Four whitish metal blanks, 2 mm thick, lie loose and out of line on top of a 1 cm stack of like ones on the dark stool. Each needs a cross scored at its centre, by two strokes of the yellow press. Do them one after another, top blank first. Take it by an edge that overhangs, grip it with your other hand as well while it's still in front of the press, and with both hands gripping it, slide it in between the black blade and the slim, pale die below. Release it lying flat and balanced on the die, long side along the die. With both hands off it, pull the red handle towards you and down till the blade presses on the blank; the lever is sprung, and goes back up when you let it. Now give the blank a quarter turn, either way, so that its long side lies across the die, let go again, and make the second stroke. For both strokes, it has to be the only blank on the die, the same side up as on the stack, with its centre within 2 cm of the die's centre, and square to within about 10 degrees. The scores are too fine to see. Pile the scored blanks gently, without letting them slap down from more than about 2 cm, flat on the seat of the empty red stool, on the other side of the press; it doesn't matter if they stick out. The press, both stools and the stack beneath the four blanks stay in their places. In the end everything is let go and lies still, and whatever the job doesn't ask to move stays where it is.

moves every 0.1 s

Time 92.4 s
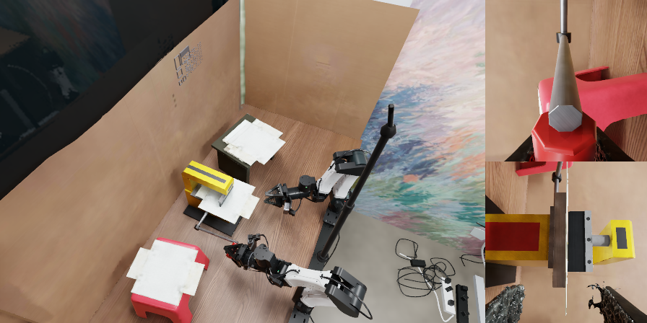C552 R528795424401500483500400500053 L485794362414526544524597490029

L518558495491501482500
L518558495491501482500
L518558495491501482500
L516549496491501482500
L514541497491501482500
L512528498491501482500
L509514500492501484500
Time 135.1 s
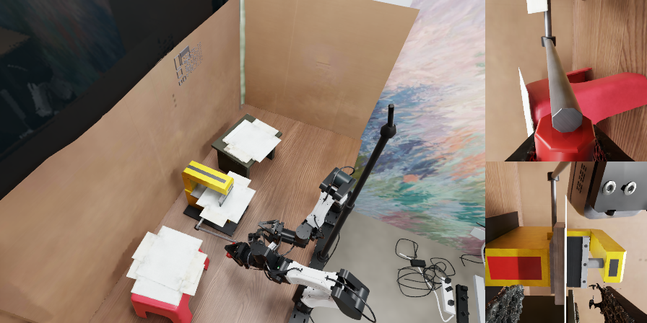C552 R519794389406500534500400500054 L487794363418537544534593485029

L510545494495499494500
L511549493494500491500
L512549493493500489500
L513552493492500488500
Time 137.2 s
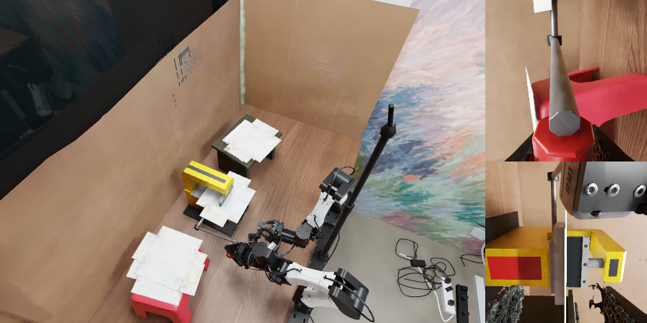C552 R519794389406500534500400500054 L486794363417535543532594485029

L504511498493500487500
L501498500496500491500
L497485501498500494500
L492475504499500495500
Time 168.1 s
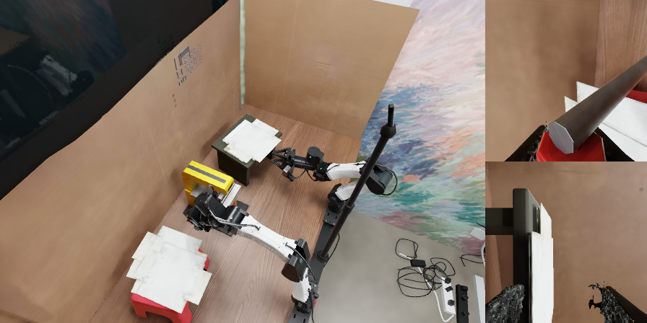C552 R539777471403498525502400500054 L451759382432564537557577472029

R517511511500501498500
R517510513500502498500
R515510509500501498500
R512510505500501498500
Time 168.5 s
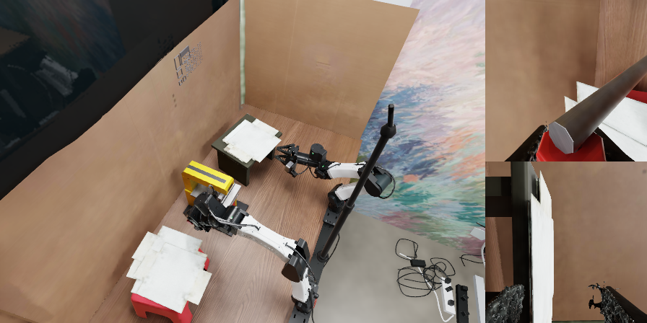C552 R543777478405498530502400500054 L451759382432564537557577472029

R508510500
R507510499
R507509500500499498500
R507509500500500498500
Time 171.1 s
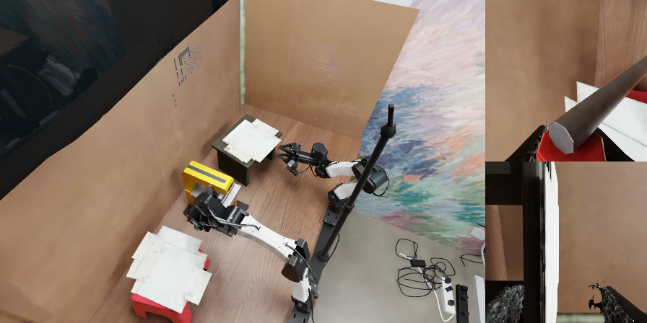C552 R546782483405499532501400500054 L451759382432564537557577472029

R471515516
R475506515500503500500
R478494514502503502480
R479488512503503503480
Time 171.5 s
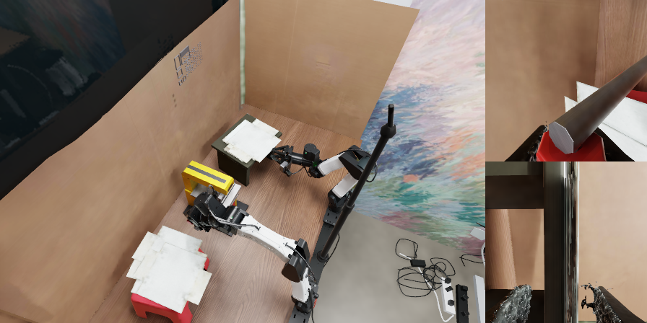C552 R538787485405502531498400502039 L451759382432564537557577472029

R484488511502502503460
R490489509502502502465
R496487506501502501486
R500487504
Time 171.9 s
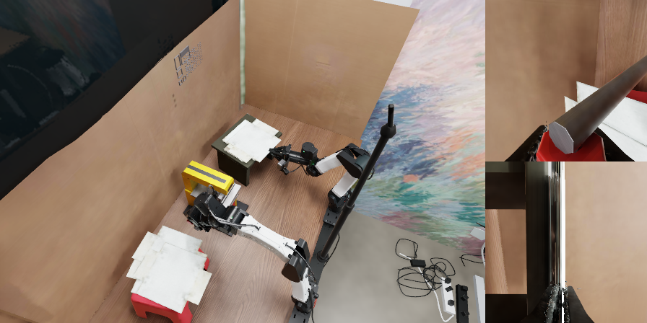C552 R536784487405499531501400500002 L451759382432564537557577472029

R500477504
R500468504502502501500
R499471504503502502499
R499474504504502504499
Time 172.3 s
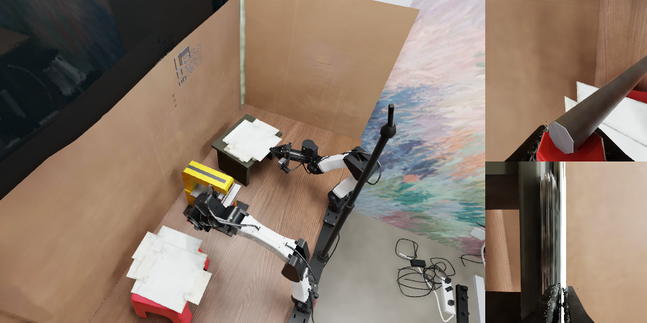C552 R537782486405504532497400503002 L451759382432564537557577472029

R498476505505502504499
R498476505505502504499
R498476505505502504499
R498476505505502504499
R498477504505502505499
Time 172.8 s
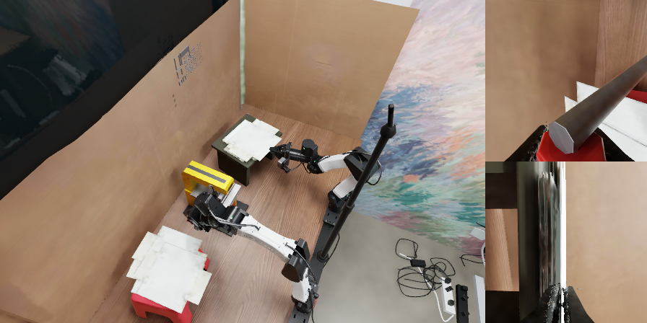C552 R536782487405504532497400503002 L451759382432564537557577472029

R498478503505502505499
R498481501504501504499
R499484500504499504499
R499490499502499502499
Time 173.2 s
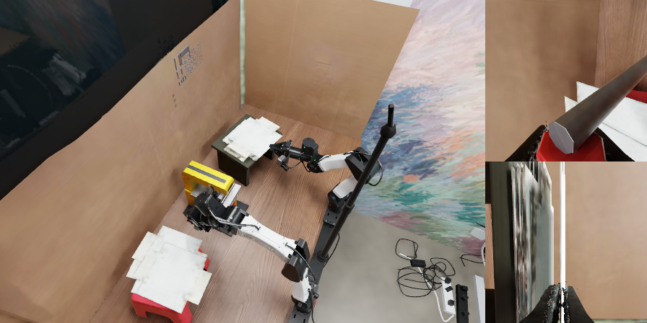C552 R536778488406500534500400500002 L451759382432564537557577472029

R499497499
hold
R500503499
R500503499
R500502499
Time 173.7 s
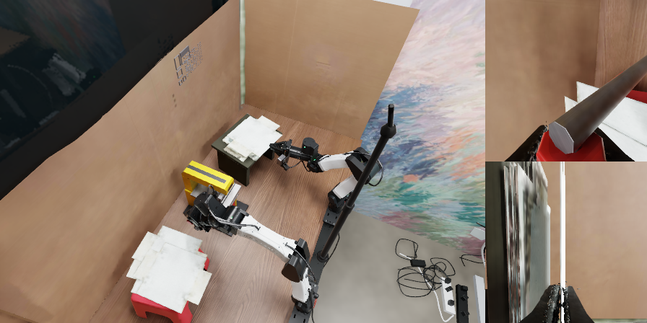C552 R536776488406499534501400499002 L451759382432564537557577472029

hold
hold
hold
hold
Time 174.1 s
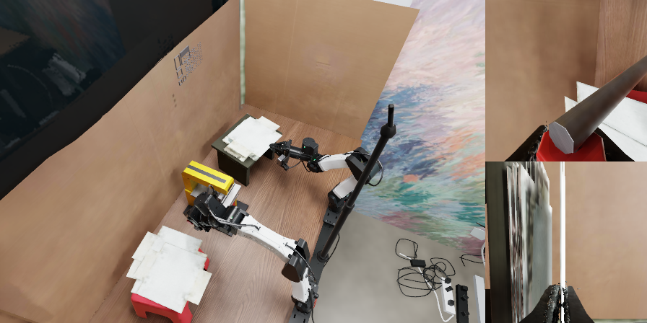C552 R536777488406500534500400499002 L451759382432564537557577472029

R505499493500502501499 L500500500499500500535
R510498487500505501499 L500500500499500500535
R516499475500507500499 L506495497499500500516
R521508469498509499499 L512490494
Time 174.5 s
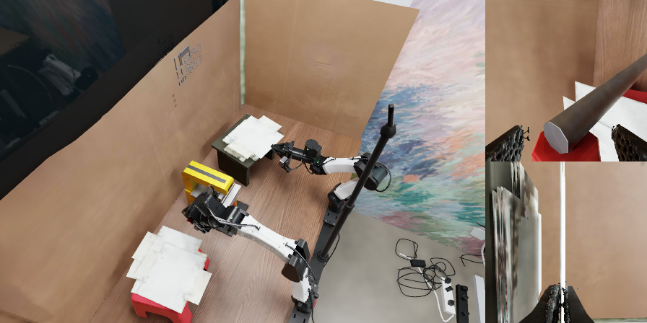C552 R538772480406496534503400497002 L451760381433565536558576471063

R520514474497510498499 L513487494
R521515477497511498499 L520480492501501503500
R523515477497512497499 L526473490503502505500
R524515476497512498499 L532472488503503505500
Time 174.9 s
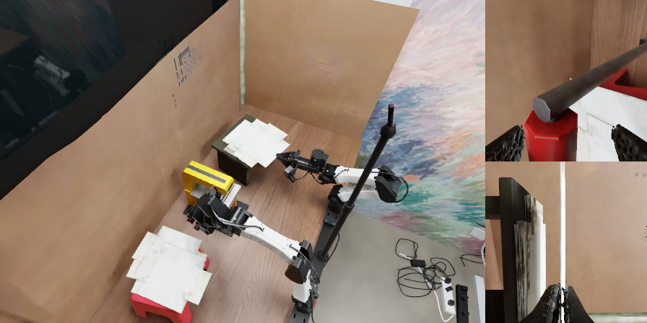C552 R543772467407497537502400498002 L455757379433565536558576471063

R523513476498511499499 L530477491505507507500
R523514478498512498499 L527485494506510508500
R521517483497512497499 L525493496505511506500
R520519483498512497499 L527498496507514508500
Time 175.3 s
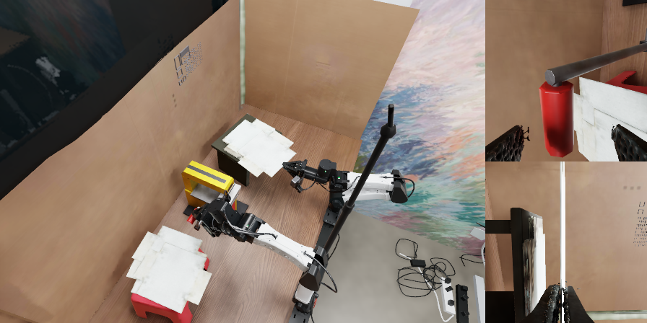C552 R548771454407496537503400498002 L461753377430558543551582472063

R520520483498512497499 L529499497509517511500
R516521492498511496499 L527501498507515508500
R515522494498512496499 L532506500507517509500
R515525488499511495499 L534512500509519511500
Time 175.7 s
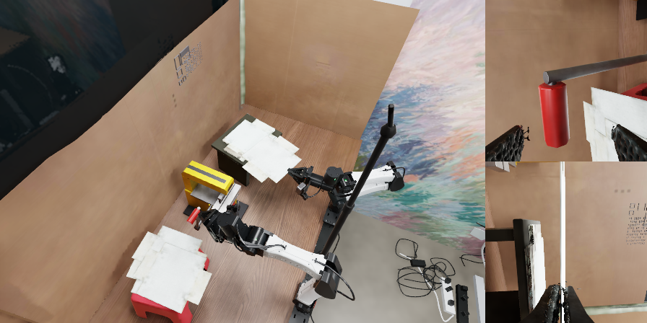C552 R553770445408494538507400499002 L466752375430544556536590475063

R514528478499508494499 L541523496509520510500
R513529476501507493499 L544526497510522509500
R510528489502509493499 L537521501507519506500
R506529488503508494499 L536521501506518504500
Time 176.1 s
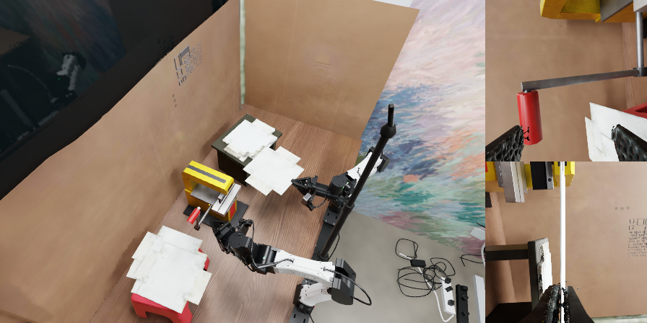C552 R556772431406495533506400503002 L476760372436528572521596481063

R504529480503505495499 L536521501507517505500
R502531469505501494499 L539524498507517506500
R501531479506502493499 L531518500505513503500
R499531482507502494499 L533520500505514502491
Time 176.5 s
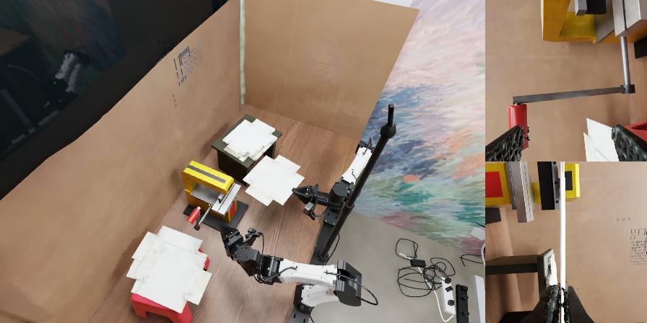C552 R556774421405496529506400505002 L484767370443518580512598486061

R497529480505501496499 L536522498506514504491
R495532471507497495499 L542529496507515503495
R493536469509495494499 L545530497506516502500
R491535470509494494499 L546530497506517500500
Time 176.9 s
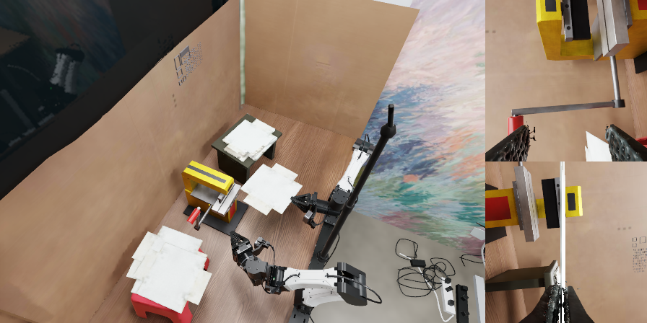C552 R553777411403496526506400507002 L493774368452509587503600492055

R490535472509494494499 L547528497506517499500
R494530481508496495499 L536521499504514498500
R493525481506495496499 L534519500504513497500
R492523481506495497499 L532516500503511498500
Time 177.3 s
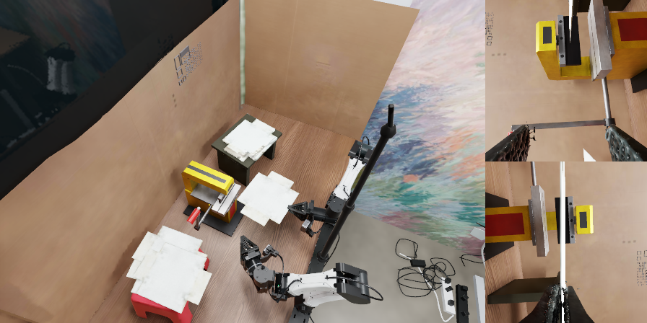C552 R550783404402497521505400505002 L503780367462504592500600496055

R491523480507495496499 L532518499503510497500
R491521482508495496499 L528515499503509498500
R492517485506496497499 L524514499502508497500
R494514490506497497499 L519512500502507495500
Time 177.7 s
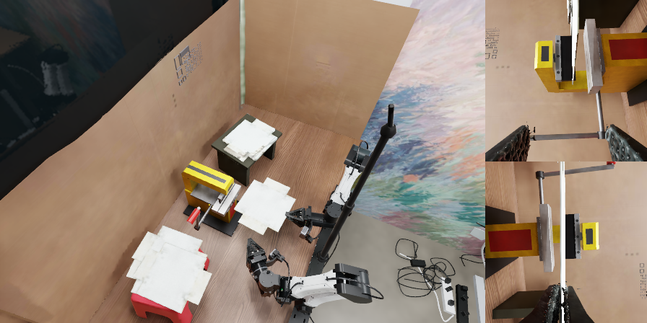C552 R548786397401497516504400504002 L509784366468501595498600498055

R495514492506498497499 L517510500502506497500
R495514494505499497499 L515509499501505497500
R495515494505499497499 L515513499501504495500
R495515495505499497499 L515512499501504496500
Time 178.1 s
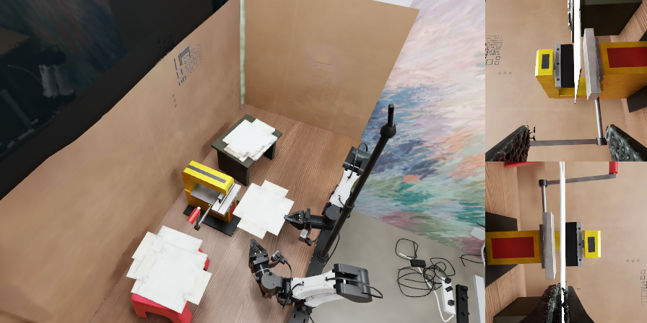C552 R546787395401497513503400504002 L512785366471500596498600499055

R495514495505499498499 L515511499501504496500
R495514496505499498499 L513509499501504496500
R496514498506499497499 L511507499501503497500
R498513500506500497499 L509506500501502497500
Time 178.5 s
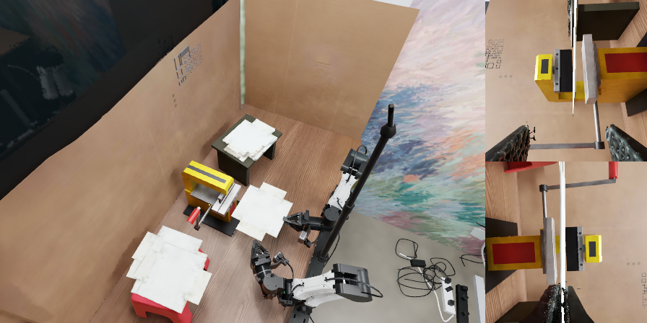C552 R545787393401497512504400504002 L514786366473500596498600500055

R499512501506500497499 L507506500500502497500
R499512501506500497499 L507506500500502497500
R499512502505500497499 L507505500500502497500
R499512502505501497499 L506504500
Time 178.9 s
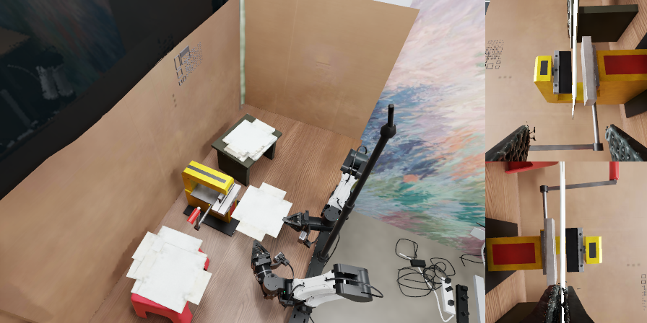C552 R545788393401497512503400503002 L515786366474500597499600500055

R500511502505501497499 L505504500
R501509502504501498499 L503504500
R501505502 L502502500
R501504503
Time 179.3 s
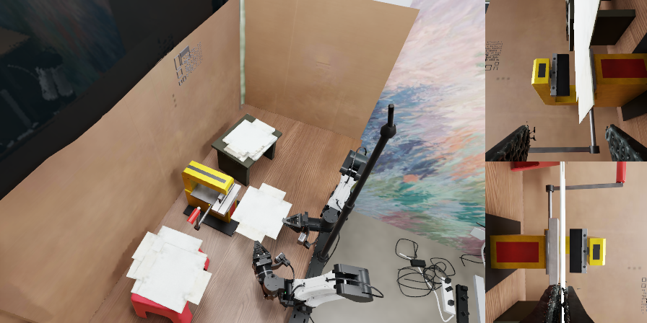C552 R545790393401499512501400499002 L516787366475500597500600500055

R501502503
R501502502
R501502502
R501502502
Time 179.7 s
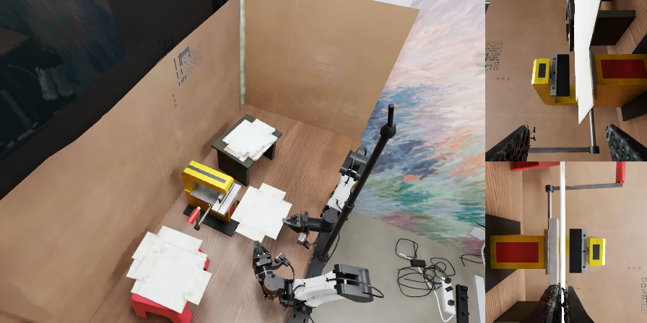C552 R544790393401498512502400500002 L516787366475500597501600500055

R501502502
R501502502
hold
hold
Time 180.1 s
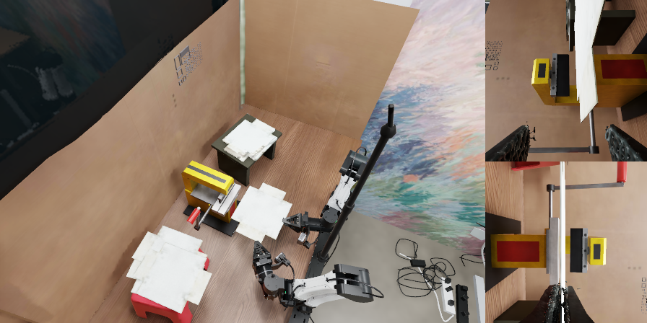C552 R545790393401499512501400499002 L516787366475500597501600500055

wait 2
L496503503500499500500
L492506506501497500500
L487511516
L484515524500497498500
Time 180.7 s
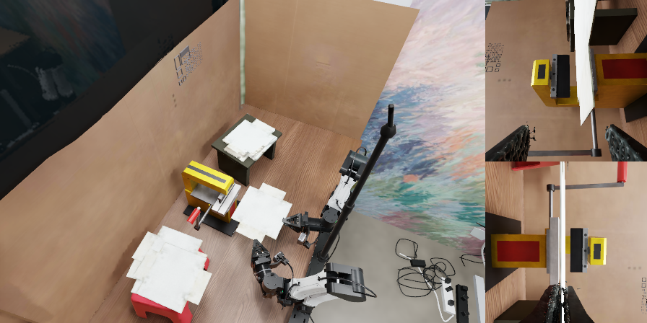C552 R545791393401499512501400499002 L515789369476499597499600501055

L483513529500497497500
L482507530500496499500
L484499526501497502480
L486494522501498504480
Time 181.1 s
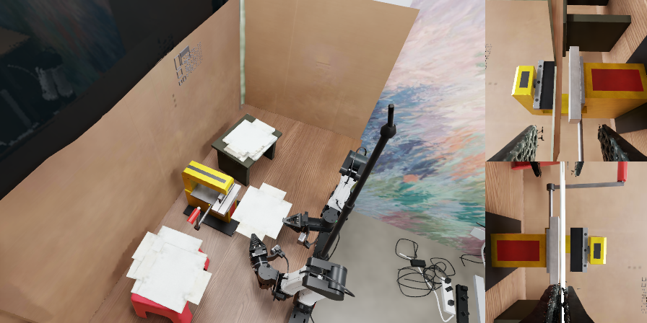C552 R545791393401499512501400499002 L513794377477501597504600500040

L489493515501498503460
L490492509501498503465
L491493506501498503486
R499496498 L492496504500497502500
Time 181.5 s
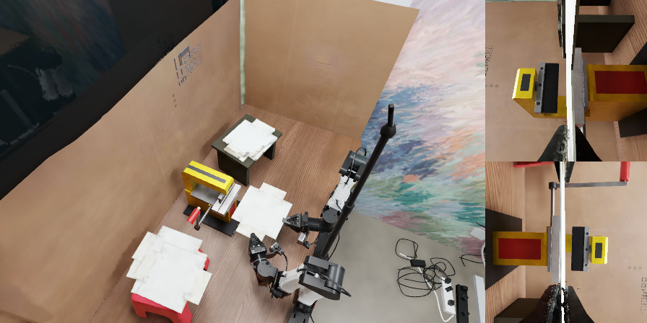C552 R545791394401499512501400498002 L513793379478500598503600500003

R491496500498498501499 L484496506500497502500
R483496501499496501499 L477495508500497502500
R477496504499496500499 L470496511500497502498
R474497504500496500499 L469496512501497502498
